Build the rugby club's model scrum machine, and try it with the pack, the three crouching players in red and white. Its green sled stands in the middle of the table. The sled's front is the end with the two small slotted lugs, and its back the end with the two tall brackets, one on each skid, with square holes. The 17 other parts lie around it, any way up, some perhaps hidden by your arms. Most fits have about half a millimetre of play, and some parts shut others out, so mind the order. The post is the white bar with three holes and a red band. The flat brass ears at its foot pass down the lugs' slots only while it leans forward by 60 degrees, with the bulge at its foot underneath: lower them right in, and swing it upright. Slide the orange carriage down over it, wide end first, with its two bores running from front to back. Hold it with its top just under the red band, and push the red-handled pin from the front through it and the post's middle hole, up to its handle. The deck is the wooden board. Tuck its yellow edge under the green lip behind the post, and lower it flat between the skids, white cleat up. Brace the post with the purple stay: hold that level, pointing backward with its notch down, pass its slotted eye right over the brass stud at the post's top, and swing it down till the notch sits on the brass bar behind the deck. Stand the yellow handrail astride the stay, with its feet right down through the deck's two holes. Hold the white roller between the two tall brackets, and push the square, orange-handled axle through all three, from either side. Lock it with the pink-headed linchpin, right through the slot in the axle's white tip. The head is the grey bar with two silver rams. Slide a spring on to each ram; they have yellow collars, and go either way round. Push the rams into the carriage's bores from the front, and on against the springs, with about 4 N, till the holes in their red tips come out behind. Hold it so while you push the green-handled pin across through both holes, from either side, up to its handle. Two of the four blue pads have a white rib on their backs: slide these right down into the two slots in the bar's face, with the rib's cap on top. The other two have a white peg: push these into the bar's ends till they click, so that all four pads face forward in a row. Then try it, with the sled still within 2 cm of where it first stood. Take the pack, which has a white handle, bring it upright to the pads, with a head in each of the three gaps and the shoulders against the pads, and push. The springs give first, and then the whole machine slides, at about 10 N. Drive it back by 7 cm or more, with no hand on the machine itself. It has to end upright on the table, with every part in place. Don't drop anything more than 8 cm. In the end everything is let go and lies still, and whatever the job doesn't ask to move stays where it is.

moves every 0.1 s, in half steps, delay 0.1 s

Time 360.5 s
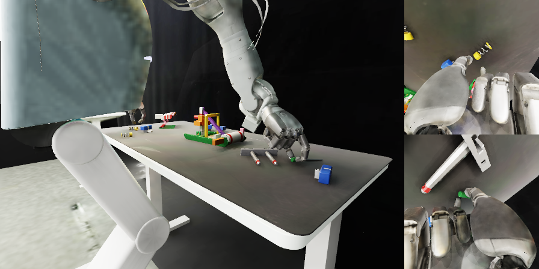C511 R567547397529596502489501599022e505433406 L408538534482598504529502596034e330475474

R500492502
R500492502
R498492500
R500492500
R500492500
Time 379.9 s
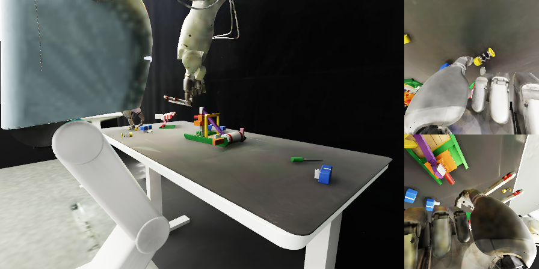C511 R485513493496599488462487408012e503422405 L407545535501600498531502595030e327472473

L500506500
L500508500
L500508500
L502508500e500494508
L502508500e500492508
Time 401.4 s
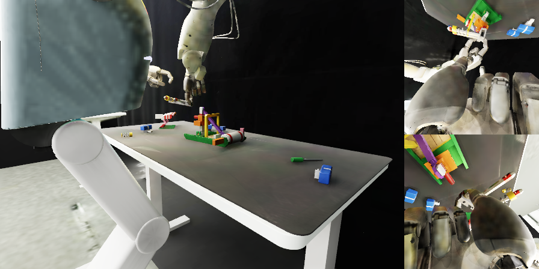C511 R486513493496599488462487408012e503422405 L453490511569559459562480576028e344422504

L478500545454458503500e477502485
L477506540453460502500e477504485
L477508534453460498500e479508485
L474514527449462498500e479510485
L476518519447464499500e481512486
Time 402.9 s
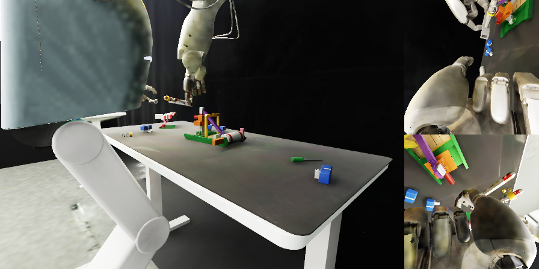C511 R486513493496599488462487408012e503422405 L441505512598511486494594534028e331431496

L508512461458488495500e500514500
L508508463462490496500e500514500
L510506463464492497500e500512500
L511504466466492495500e502512502
L509502469470494496500e502510502
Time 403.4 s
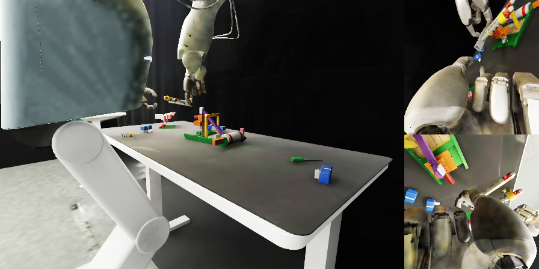C511 R486513493496599488462487408012e503422405 L443507503600504493496600500028e331434496

L508500471476496497500e502508500
L507500477480496498500e502506502
L506500483484496499500e502506502
L505500487488498500500e502504500
L504498493494500499500e502502500
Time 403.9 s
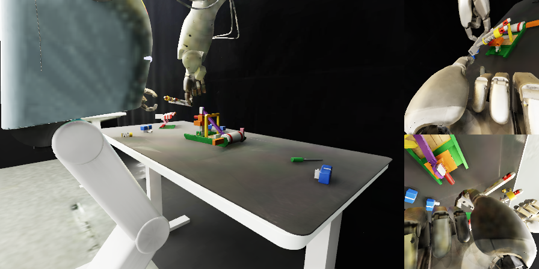C511 R486513493496599488462487408012e503422405 L444507497600501497498598479028e331436496

Le500500500
hold
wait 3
L500502498498498500500e502500500
L499510494491498502500e504502503
L497520487484496507500e507504506
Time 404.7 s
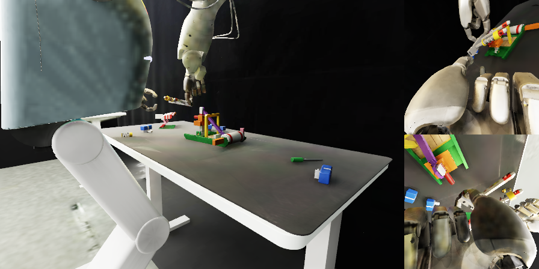C511 R486513493496599488462487408012e503422405 L445508496600501497498597475028e332437497

L495528483478494510500e509506508
L492536478471494510500e512506511
L489540473467492513500e516506513
L487544467462490517500e518504514
L481546463457488520500e519504516
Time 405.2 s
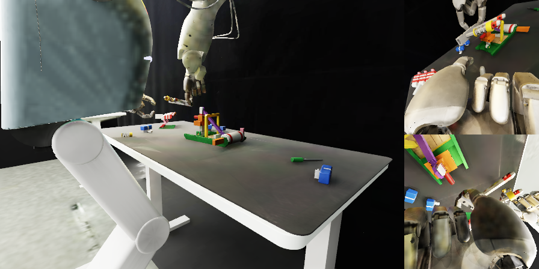C511 R486513493496599488462487408012e503422405 L443516491599511502491587451028e335438499

L477546463455488521500e521500517
L471546463454486525500e523496517
L466542466455484527500e525490517
L466536475458482526500e528484520
L464530484458478526500e528478520
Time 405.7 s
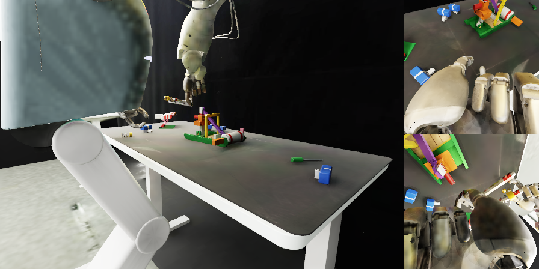C511 R486513493496599488462487408012e503422405 L435529482593535506484556418028e340437503

L460524494462476527500e523476515
L457520501464472527500e520474510
L459516510466470526500e518472510
L459512518470468524500e515470507
L460508524475468521500e512470502
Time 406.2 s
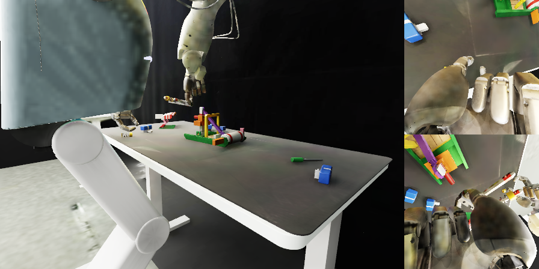C511 R486513493496599488462487408012e503422405 L424535482579560512499520402028e346430507

L465502531478468518500e508470502
L468500534482468517500e506472499
L470498535485470513500e504474499
L475496534488472510500e503476496
L480496528492478509500e503482496
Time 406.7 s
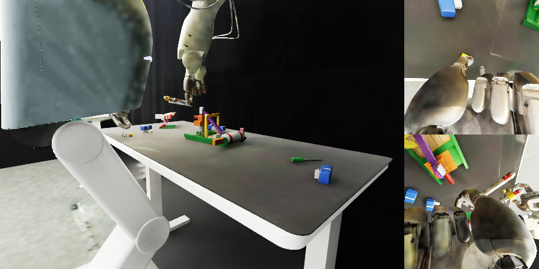C511 R486513493496599488462487408012e503422405 L414536491563574522529503404028e348423507

L485498521494484507500e500486498
L491500512497490504500e500492498
L495500505e500498500
hold
hold
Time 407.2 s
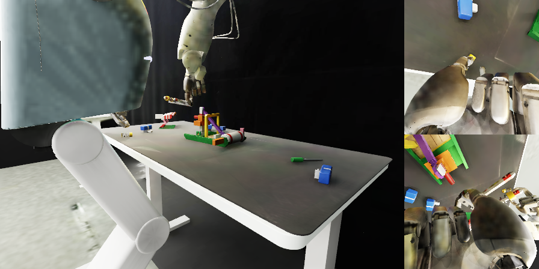C511 R486513493496599488462487408012e503422405 L412535494559577524537501407028e348421506

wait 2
L502510502
L504518503
L502520498500502502500
L502520500e496524501
L502518500e498522502
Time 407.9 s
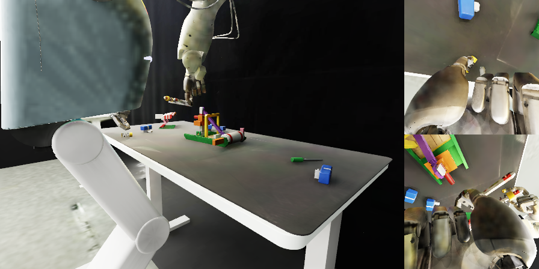C511 R486513493496599488462487408012e503422405 L413539495559577524536502407028e345425506

L500516498
L500512500
L500510500
L502510500
L502510500
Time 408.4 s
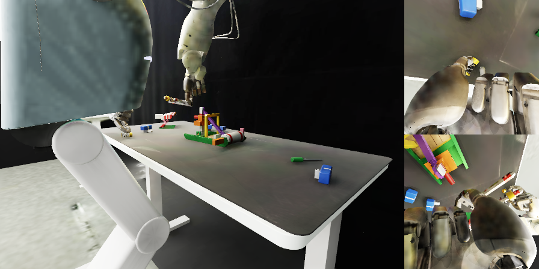C511 R486513493496599488462487408012e503422405 L413542495559577524536502407028e342431505

L502510498498502500500
L502508498
L502508500
L502508500
L502508500
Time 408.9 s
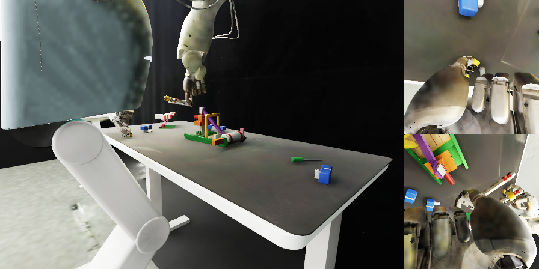C511 R486513493496599488462487408012e503422405 L414545495559577523535501406028e338438501

L502508500
L502508500
L502508500
L502508500
L502508500
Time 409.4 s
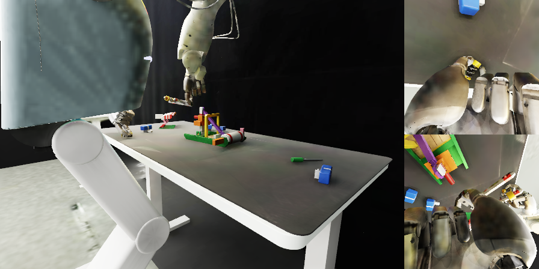C511 R486513493496599488462487408012e503422405 L415546495559577523535501406028e335443499

L502506500
hold
hold
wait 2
L500502500502500500493
L500502500502500500493
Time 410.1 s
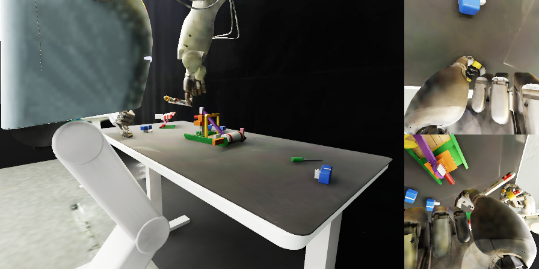C511 R486513493496599488462487408012e503422405 L415547495559577523535501406028e333446497

L500502498
hold
L500502500
L500504500
hold
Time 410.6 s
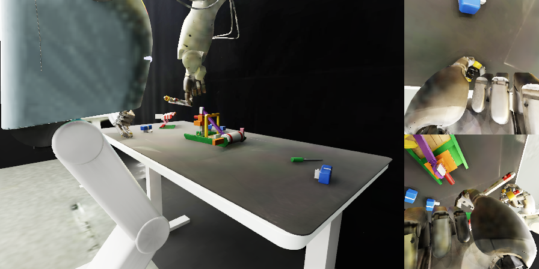C511 R486513493496599488462487408012e503422405 L415548495559577523535501406024e333446497

L500500500
hold
L500500500
L498498502
L498496502
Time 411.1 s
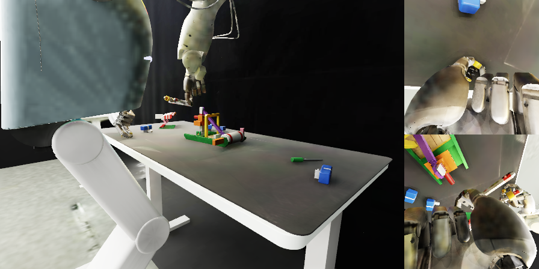C511 R486513493496599488462487408012e503422405 L415548495559577524535502406024e333446497

hold
hold
L500500500498500500477
L500500500498500500477
L500500500500500500486
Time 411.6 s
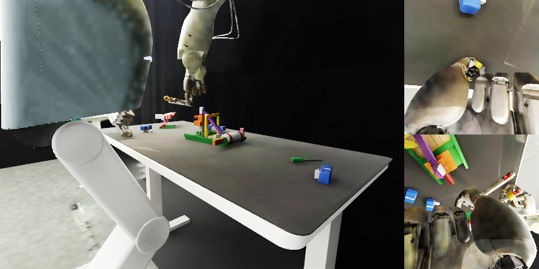C511 R486513493496599488462487408012e503422405 L414547495559577523535501406017e334444498

L500500500500500500486
L500500500500500500486
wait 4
R500498500501502504491 L502488500
R500496500500502508491 L502476500
R500496500500502508491 L502472500
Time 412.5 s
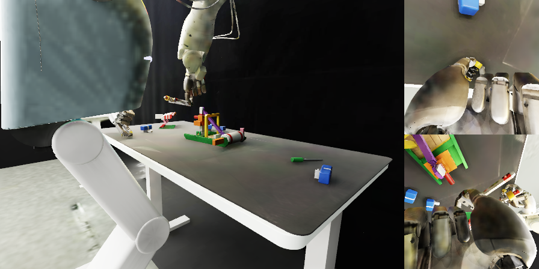C511 R485513492494599488462487409012e504422405 L415545495559577523535501406017e335442499

R500496500500502510491 L502472500
R500496500501502506491e515520487 L502484500
R502494498502504511491e518524481 L504484501500504500490
R502492498502504521491 L506476499500506500490
R504488499503504523491 L510472502502508500490
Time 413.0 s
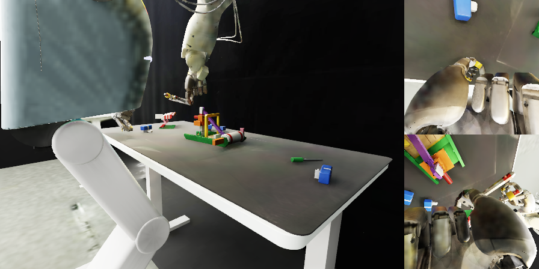C511 R486511492482598490461483409012e507426401 L416539495560577522533501406017e345429506

R502492498503504515491 L505482503
R502490500503504517491 L508482502500508500490
R502486500501506525491 L512476500500512500490
R504488499501506525491 L514476501500514500490
R502488498503506523491 L512476500500514500490
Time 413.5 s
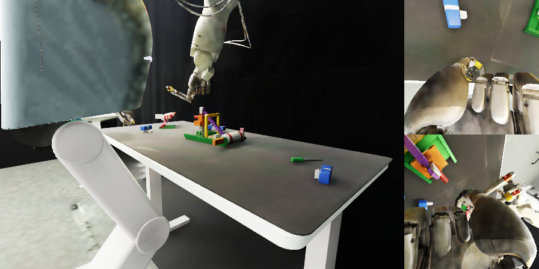C511 R486509492463593492461477411012e510429398 L419533495561577516524501403017e349422507

R502488498503506525491 L512476500500514500490e523476505
R504488501503504525491 L514476501500514500490e525476505
R504488499503504525491 L512478500500514500490
R504486499503506525491 L512476502500514500490
R504486499503506523491 L512476502500514500490
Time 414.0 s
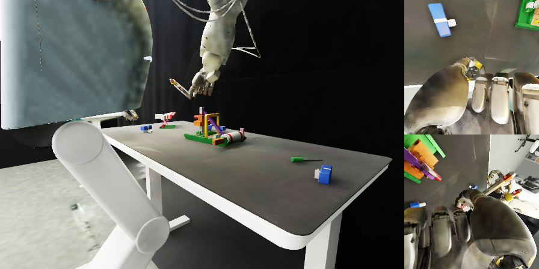C511 R487505492443582497463471412012e512433394 L422526495563577508511501401017e354417508

R502488498501506523491 L512478500500512500490
R502490498502506521491 L510480500500510500490e522480503
R502490500502504519491 L510482502500510500490e522478503
R502490500503504517491 L508486502502510500490
R502492498503504517491 L506486499500510500490
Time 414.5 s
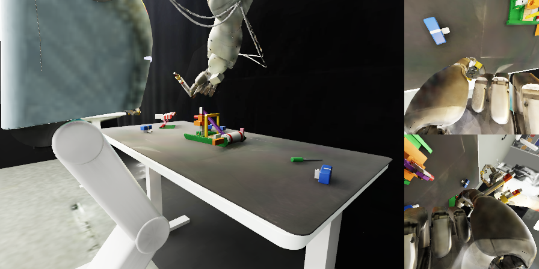C511 R487503492430572501465467413012e513436392 L425522496563577502502501400017e357414508

R502492498501502515491 L508486500500508500490
R502492498501502513491 L508488502500506500490
R502492500501504513491 L506488501500506500490
R502494500502504511491 L504490501500506500490
R500494500502502511491 L504490501500506498490
